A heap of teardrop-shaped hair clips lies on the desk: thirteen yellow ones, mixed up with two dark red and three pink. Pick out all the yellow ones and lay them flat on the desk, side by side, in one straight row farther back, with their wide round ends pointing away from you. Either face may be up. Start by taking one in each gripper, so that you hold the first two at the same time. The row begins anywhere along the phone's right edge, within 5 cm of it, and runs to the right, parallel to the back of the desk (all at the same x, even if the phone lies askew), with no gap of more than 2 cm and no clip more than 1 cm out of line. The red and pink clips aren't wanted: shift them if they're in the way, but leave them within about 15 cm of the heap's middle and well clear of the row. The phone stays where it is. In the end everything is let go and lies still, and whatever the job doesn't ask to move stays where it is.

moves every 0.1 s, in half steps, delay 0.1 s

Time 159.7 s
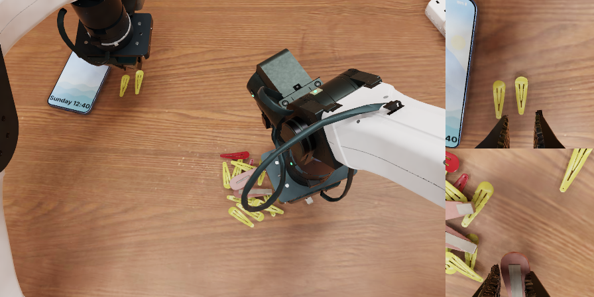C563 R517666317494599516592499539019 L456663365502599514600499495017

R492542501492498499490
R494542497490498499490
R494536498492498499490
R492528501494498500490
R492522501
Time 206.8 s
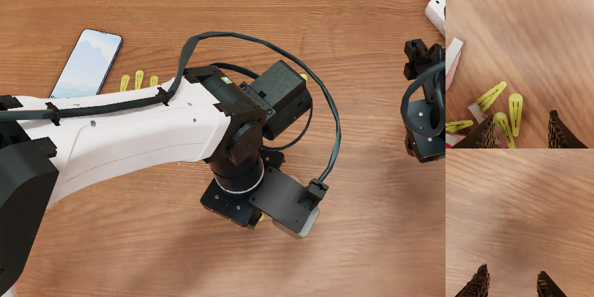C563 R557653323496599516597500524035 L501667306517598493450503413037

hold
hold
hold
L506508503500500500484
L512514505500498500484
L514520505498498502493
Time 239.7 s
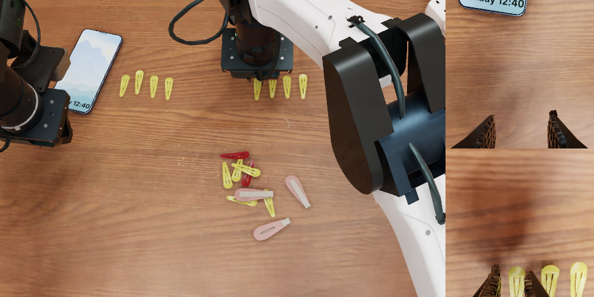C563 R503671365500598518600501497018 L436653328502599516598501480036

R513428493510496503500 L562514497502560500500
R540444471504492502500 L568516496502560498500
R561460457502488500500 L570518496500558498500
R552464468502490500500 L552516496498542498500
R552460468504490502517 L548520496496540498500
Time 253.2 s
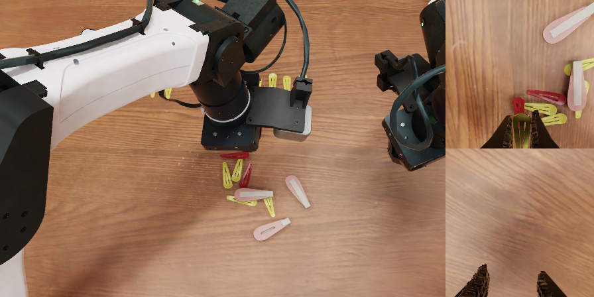C563 R549655321493599513588500548035 L498660330521598503498503400012

R417520489502438500500 L460498551500436504490
R412524485502440500500 L458498556500436504490
R412528483500440500500 L459500558500436504490
R412528481500442500500 L457502560498436504490
R441522487498458500500 L465508541498452506490
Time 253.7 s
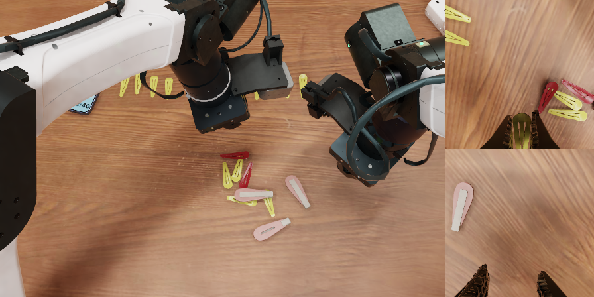C563 R532658319489599512564498577035 L493658339520597510534503406012

R439514487500458500500 L465516541497452506490
R431508490500454500500 L461524539493448509490
R415504489502444502500 L454524550493442507490
R411498497504442504500 L448530550491438507490
R416502503506440503500 L448532548491436509490
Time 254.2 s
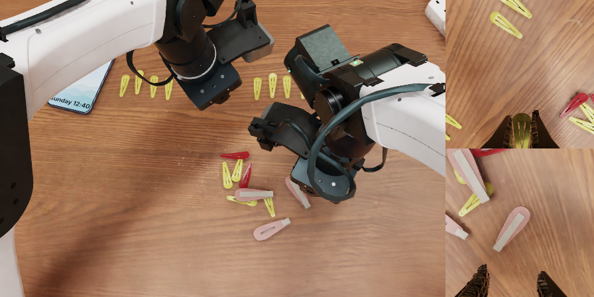C563 R519661315488599506539499592035 L488656348519597515560501420012

R418510503506440503500 L450532546491436509490
R428522502504440504500 L452532546491436507490
R432528504504438506500 L451532544491436507490
R450516508504454506500 L451532542491436507490
R467504509504470506500 L453532540493434507490
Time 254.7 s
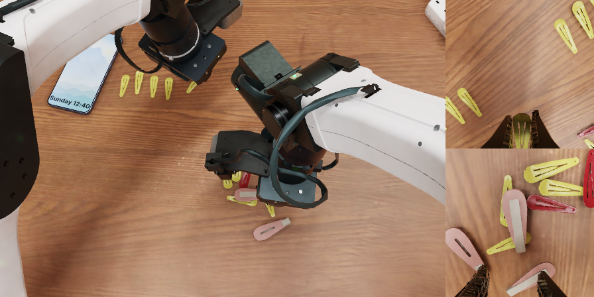C563 R509667313487599501506500600035 L482656357514597519585498447012

R475492512506484505500 L457542534493438507490
R477492514507490507500 L460550527493444507490
R477492514505492508500 L464556523491452509490
R479492512504492506500 L471548518493464509490
R483492509502494504500 L473544516495470508490
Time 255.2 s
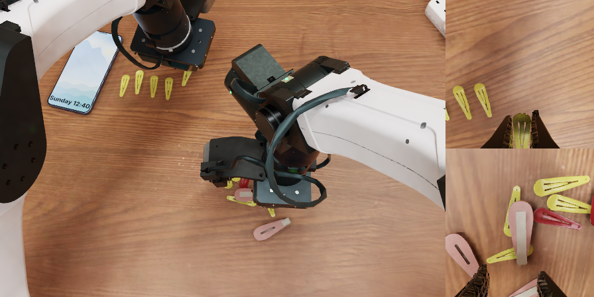C563 R507666314486599502501498600035 L479659361509598519596496474012

R488498505 L473542514497472508490
R494500502 L473546516497472508490
L471552512495472508490
L471554510493472511490
L471552508493474511490
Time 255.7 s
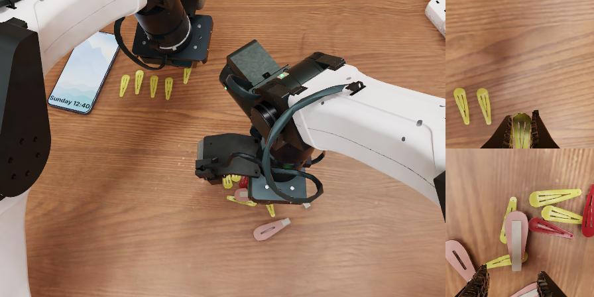C563 R506666314485599502499498600035 L478661364508597521599495486012

L472546506493480511490
L474538506495486510490
L476534506495490510490
L478534506495492510490
L478534506495492510490
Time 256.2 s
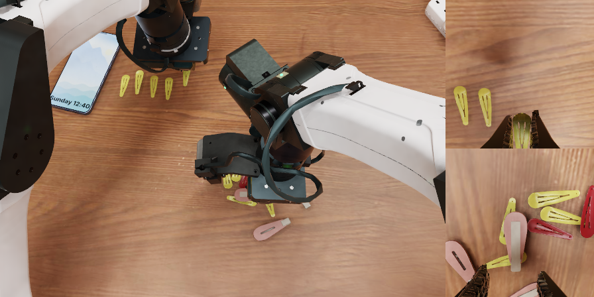C563 R505666315484599502499498600035 L477662364507598521599495491012

L478536504495492510490
L480530502495494508490
L486516501498496506490
L494504500
hold
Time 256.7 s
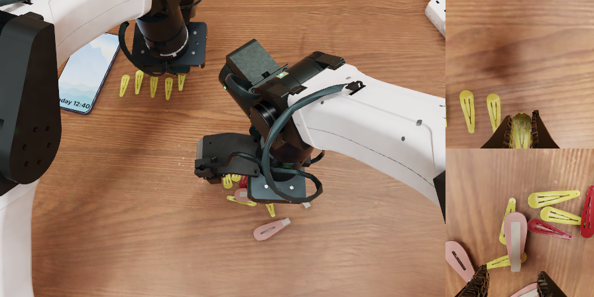C563 R505666315484599502499498600035 L474667364502598519600499495012

hold
hold
hold
R488508505500502500493 L502510500
R477516508498506498493 L500518500498502500490
R482520505496506498500 L500528498494502500490
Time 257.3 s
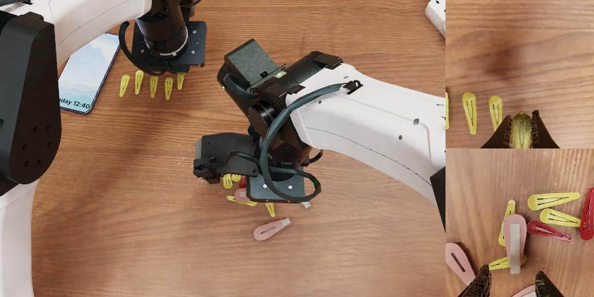C563 R504667315485599501498498600029 L474667365502598520600499495012

R494520502496508496500 L500536496492502501490
R502510502498506498500 L500536498494500500490
R500504504 L502530500
R500500504 L502518502
R500500504 L500514496
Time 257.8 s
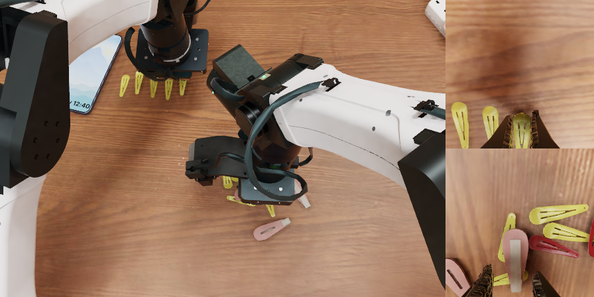C563 R503669315486599499500501600029 L475672366501598518600500495012

R500500504 L497514492
R500500504 L498512494
L497512492
R502506500 L497512492
R504512500498502498500 L497512492
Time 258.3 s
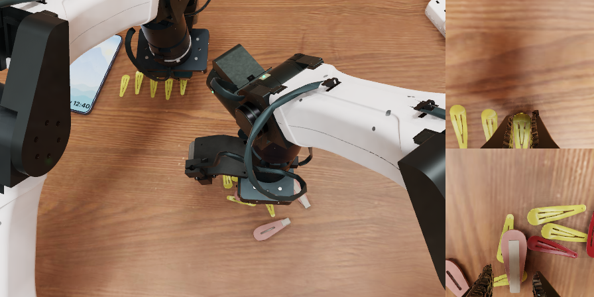C563 R502669315485599500501500600029 L475672366501598518600500495012

R507518493496502494500 L497512492
R509522491494500495500 L497510492
R509518491496500494500 L499508492
R507510493 L502504496
R508506495
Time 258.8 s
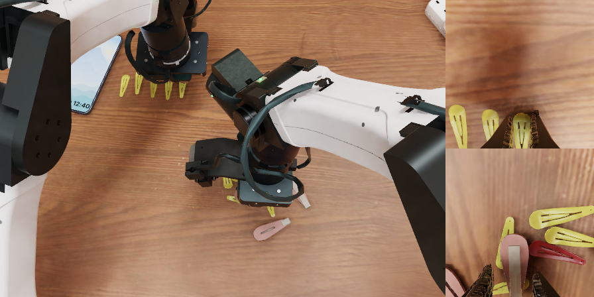C563 R503672315487599498502502600029 L474673365501599517600500495012

R506504496
R506506496
R506506496
R506504496
R506504496
R506504496
R506506496 L500500500498500500514
R504508496 L500498500498502500507
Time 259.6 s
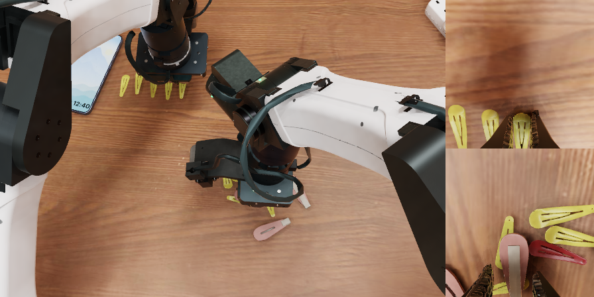C563 R503672315488599498502502600029 L474674365501599517600500495013

R504508496498500498471
R504508496498500498471 L502494504
R504506496498500498484 L500494506
R504504496498500498484 L500494506
R504504496498500498484 L500494506
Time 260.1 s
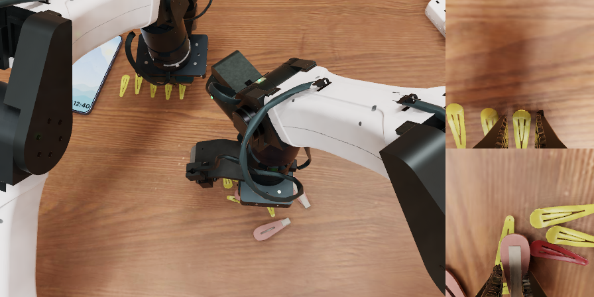C563 R503673315488599498502502600016 L474674364500599515600500495018

R498484502504500504490 L503474512508500497500
R495464508509500507490 L503454516512500497500
R493442511513500511490 L503432516516498495500
R493420511517500515490 L503410518519498492500
R495430508515500513490 L505414516519500492500
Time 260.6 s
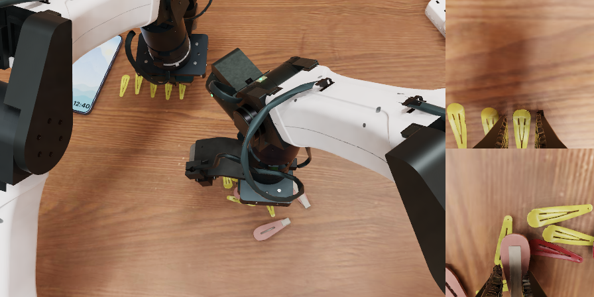C563 R502669316485599502502499600016 L474672364501599516600500495018

R498452504509500507490 L505424516518500495500
R502478498 L503446512512498495500
R502482500 L503458508510498497500
R500482502 L503458510510500497500
R498482502 L503458510510500497500
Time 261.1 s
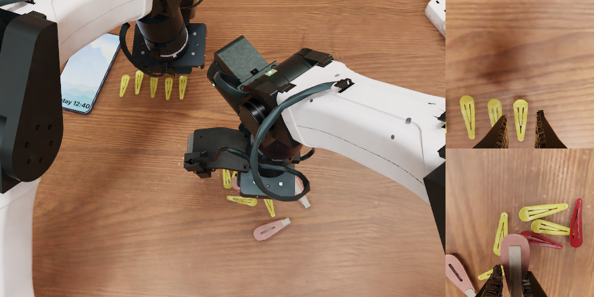C563 R502665316484599504502496600016 L474668365502598519600499495018

R498482502504500504490 L503462510510500497500
R498482502504500504490 L503468508508500497500
R498488502 L502484506
hold
L500504498
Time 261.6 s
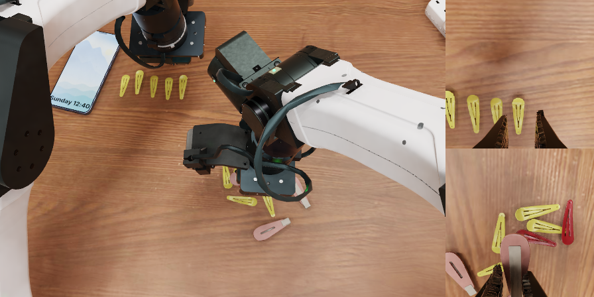C563 R502663316482598506502494600016 L475662367504597524600498495018

L500504498
L500504498
L500504498
L500504498
L500504498
L500504498
L500504498
L500504498
L500504498
L500504498
L500504498
L500504498
L500504498
L500504498
R482500475 L493500493498514500518
R464500451496500498490 L485496485498526500518
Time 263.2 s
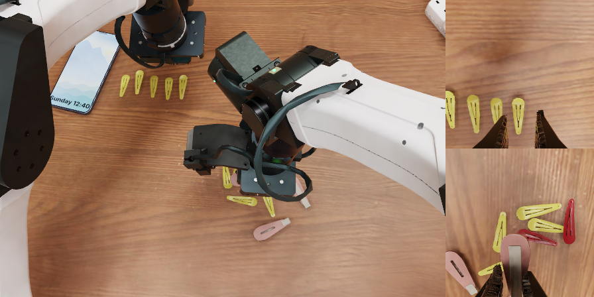C563 R502663316482598506502495600016 L475662367504597524600498494027

R464500447 L483494483498530500509
R465512441496504498490 L476492476498534500500
R467522439496506496490 L478488472500540500500
R469524442496506496490 L480490474500538500500
R479530470498506496490 L473492470500544498500
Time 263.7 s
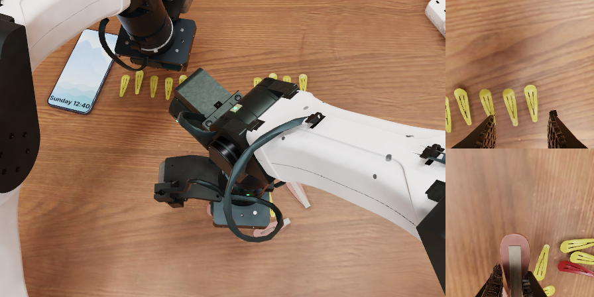C563 R492665304483598501498498600016 L470662363507598521597499474036

R497542490498508494490 L469494464498548498500
R506550498495506490490 L460492455498554498500
R511554493493504489490 L460488453500558498500
R509546493495502490490 L460486449500562500500
R508536495497502492490 L458486447500562500500
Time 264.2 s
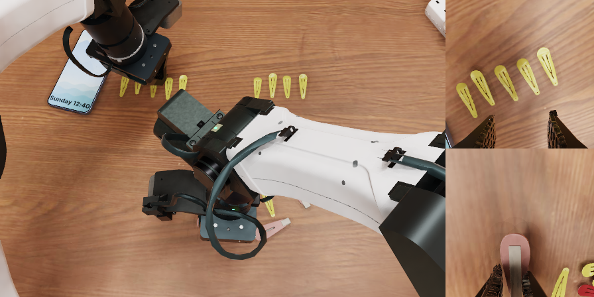C563 R490670303484599500501500600016 L462660356512598517585499448036

R510530495499502492490 L455488443498562500500
R510526495500502494490 L455490441498562498500
R508524495500502494514 L455490443500562498500
R509522493500500494507 L457490443500564498500
R510522495500500494500 L457490443500564498500
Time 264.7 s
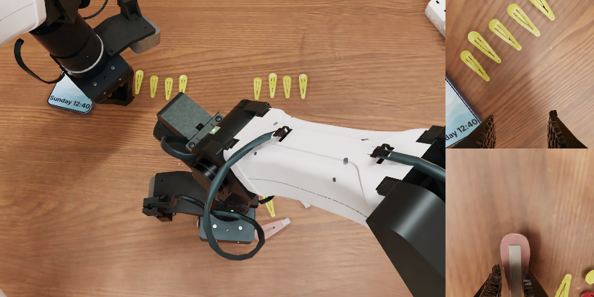C563 R490671303484599500501501600025 L451657346515598510562498422036

R510522495500500494500 L459492443500564498500
R502496500504500500500 L459492445500564498500
R493468507509500507500 L461492445500564498500
R489442511513502513500 L464494449502564498500
R489420511515502517500 L466494451502562496500
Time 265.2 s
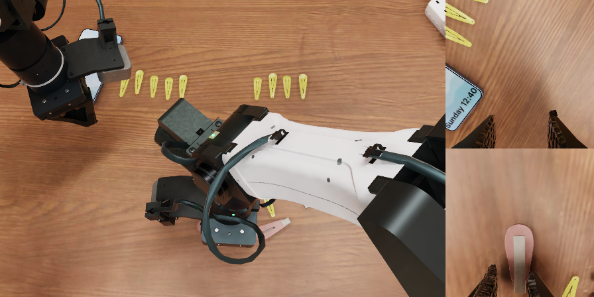C563 R491671303485599501501499600023 L440654337516599503531498405036

R493428519513500513500 L468496454502562496500
R502446522506500505500 L470496456502562496500
R514462547 L477498460502560496500
R513458579504498502500 L483498463500558498500
R511464581 L490502471500546498500
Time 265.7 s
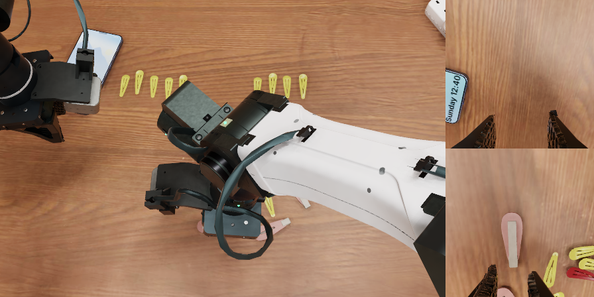C563 R493663308483598504503496600023 L433653331516599498496498400036

R513478579502494502513 L494504480500530498500
R514484571500492500513 L497504484500516498500
R514486573498492502507 L499504484498508498500
R507484556500492504500 L499504484
R502494544500492504500 L499504484
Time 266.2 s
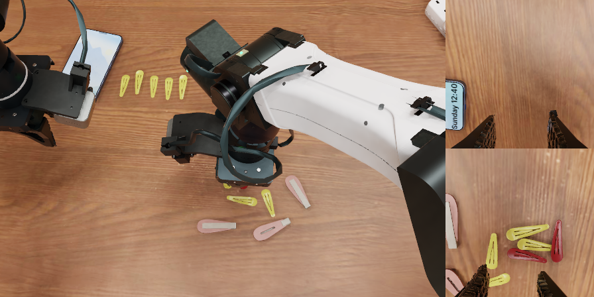C563 R497662321485599504504497600035 L433652330516599497484500401036

R499500534500494504500 L499504486
R501506534500494504500 L501504488
R502504530 L502504494
R498498530500496504500 L502502496
R494496531502496506500
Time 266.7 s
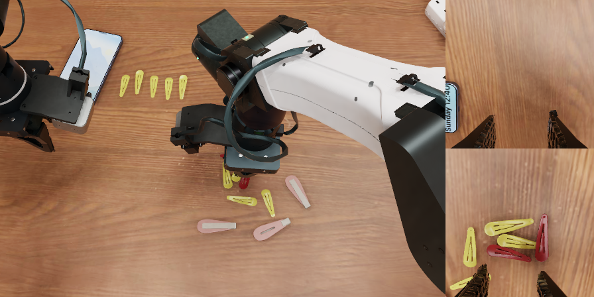C563 R499666325487599501502499600035 L432653329516599496483498401036

R494496531502498506500
R496496528502498506500
R496496530502498506500
R494492527502498506500
R492488525502498506500
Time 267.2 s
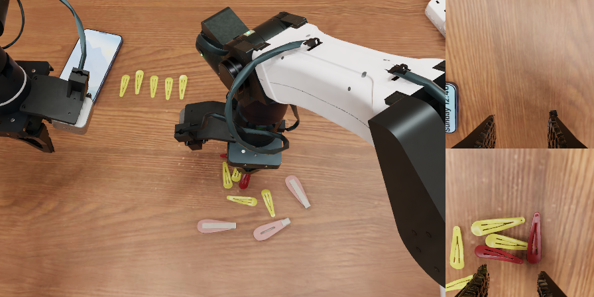C563 R500668327488599500502500600035 L432653328516599495483498401036

R490486521505496508500
R492486519505498508500
R491486517502498506500
R493486517502498506500
R493486515502498506500
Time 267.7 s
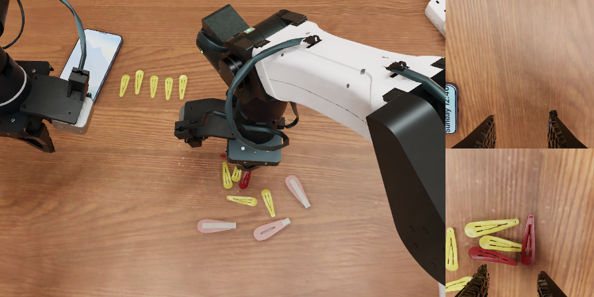C563 R499667328486599502501498600035 L432653328517598495483498401036

R497494506
R498496502
hold
hold
hold
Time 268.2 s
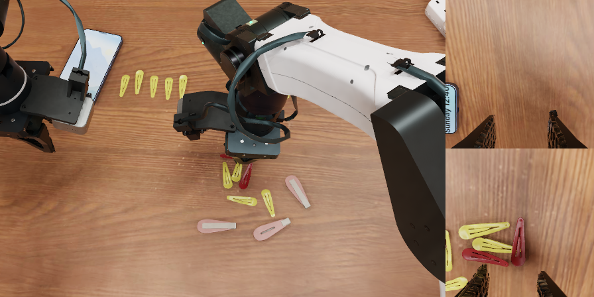C563 R498666330484599502500498600035 L432653328517598495483498401036

hold
R490510505500506500487
R483518511498512500487
R479522512498516498494
R483516507498514500500
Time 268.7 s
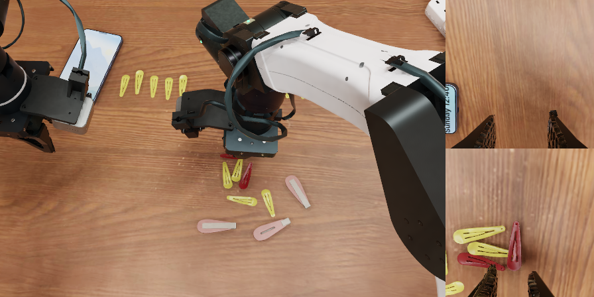C563 R497668331485599501503499600023 L432653328517598495483498401036

R490514503500510498500
R494514500500506498500
R494518498
R494514498
R494508498
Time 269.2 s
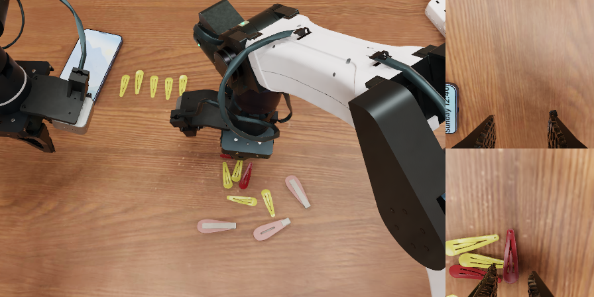C563 R497670331485599501507500600023 L432653328517598495483498401036

R496508496
R496508496
R496508496
R496508496
R499514492498502496500
R503518492496500494500
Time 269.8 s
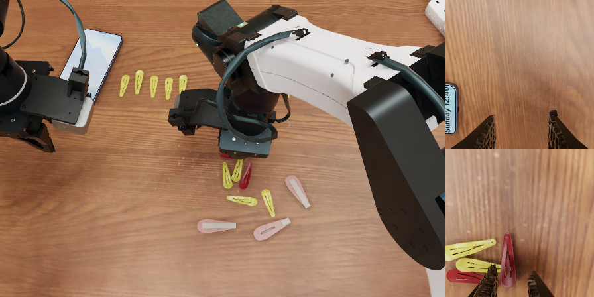C563 R496670331485599501507500600023 L432653328517598495483498401036

R505522492496500494500
R505516494496500494500
R504508496
R502502498
hold
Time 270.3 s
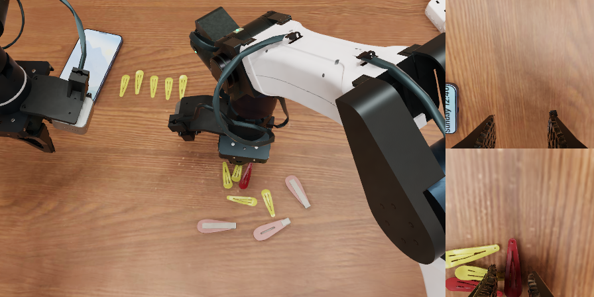C563 R497673331487599499508502600023 L432653328517598495483498401036

hold
hold
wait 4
R502504500
R502506500
R502506498500500500477
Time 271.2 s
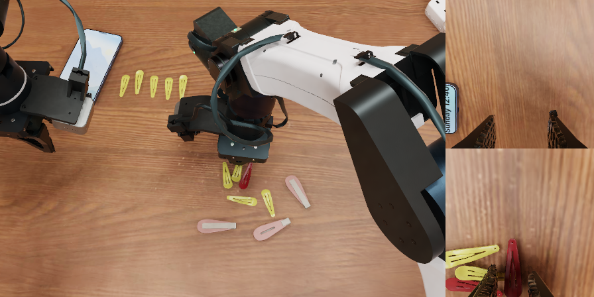C563 R497673331487599499507502600023 L432653328517598495483498401036

R504506498500500500477
R504506500500500500489
R504506500500500500489
R504506500500500500489
R500484506504500504490
R497462510508500505490
R497440510513500509490
R497418512517500511490
R497420510515500511490
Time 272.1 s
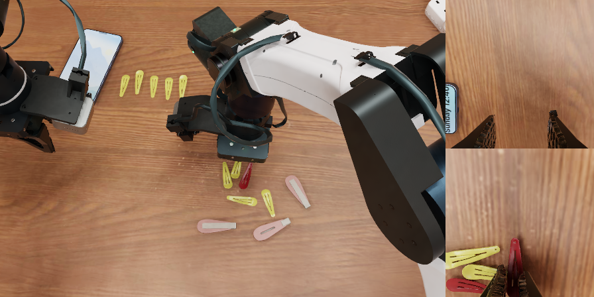C563 R496671331486599501507500600012 L432653328517598495483498401036

R498436506513500509490
R502460502506500505490
R504470498
R504470498
R504470498
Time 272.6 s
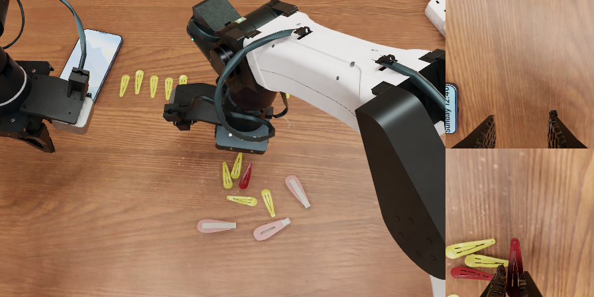C563 R495666332484599505507496600012 L432653328517598495483498401036

R504472498
R502482498
R502494498
R502502496
hold
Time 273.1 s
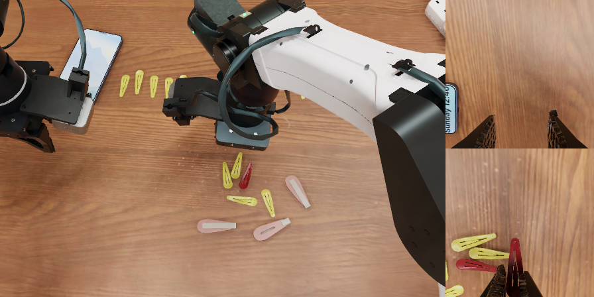C563 R495663332483598507507495600012 L432653328517598495483498401036

hold
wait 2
R512502495498516500490
R525502492496534500490
R539500489496548500490
R546494496500556502490
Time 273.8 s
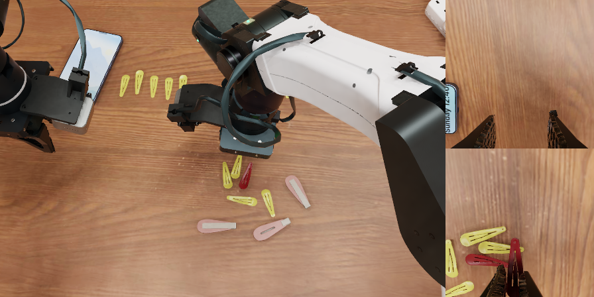C563 R499664329484599504517498599012 L432653328517598495483498401036

R552494500500560502490
R556496499500560500490
R552510502500562500490
R544524502500562500490
R529536506498546498490
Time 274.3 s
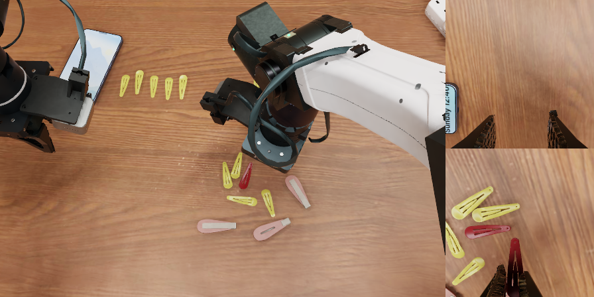C563 R508665326485599508549500587012 L432653328517598495483498401036

R517540509498530496490
R507538513500516496490
R507544509496510494490
R508546505493508493490
R508544505495506492490
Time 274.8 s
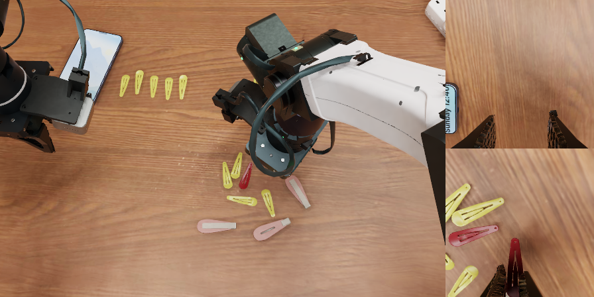C563 R509669326486599508558502582012 L432653328517598495483498401036

R507534507498506494490
R507528507498506494490
R506526505498506494514
R507524507498506494509
R507522507500504494507
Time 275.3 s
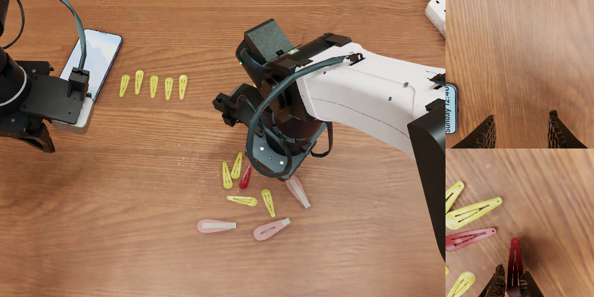C563 R509671326487599507558502581022 L432653328517598495483498401036

R507522507500504496500
R505516508
R504508506
R504506502
hold
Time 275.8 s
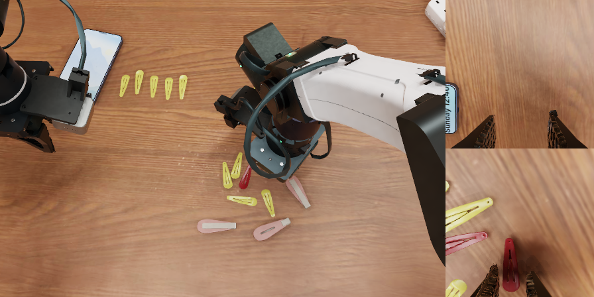C563 R510673327489599507560501580020 L432653328517598495483498401036

hold
R496480504504500502500
R493460511510500505500
R493438513515500509500
R491416515519500510500
R493422507515506511500
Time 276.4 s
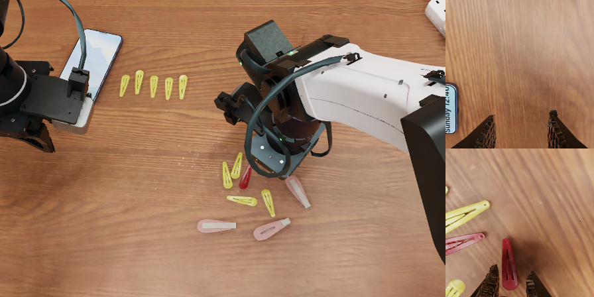C563 R510669328487598511560499580020 L432653328517598495483498401036

R496444498509512507500
R495460484502526504500
R494464472500536504500
R491464465502544504515
R488468457502546504515
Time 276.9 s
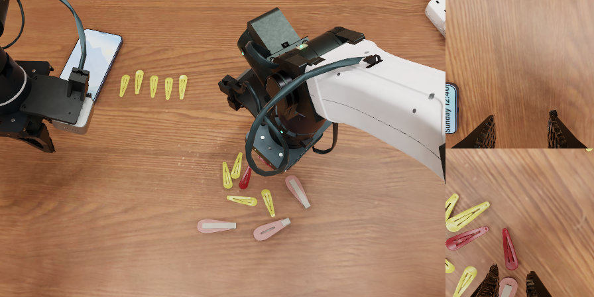C563 R510664326487598515572499569028 L432653328517598495483498401036

R488474453500550504508
R492478452498552504500
R492486454500552506500
R493490458502548506500
R494490470502538506500
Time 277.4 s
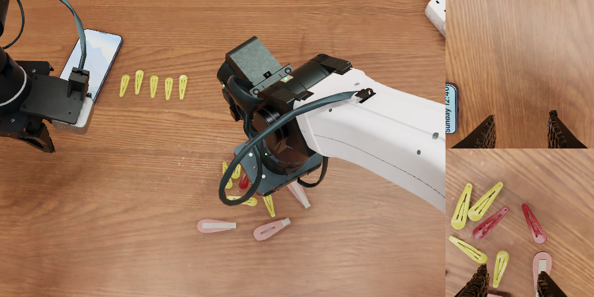C563 R508664317492598516589500545035 L432653328517598495483498401036

R493492485504530506500
R493494493506524505500
R493496491506518505500
R491496491506516503500
R491496491504514504500
